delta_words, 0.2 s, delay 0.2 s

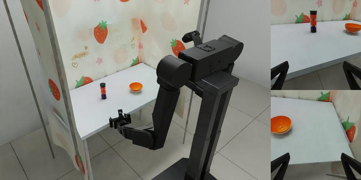R 253 929 1544, -43 53 73, 81 -13 57, 99. L -123 1028 1177, -35 16 92, 93 -1 36, 99. Base. Camera 1104, 0 56 83, 100 0 0

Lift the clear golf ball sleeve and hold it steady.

L tipaway 0 close 1 B520496500
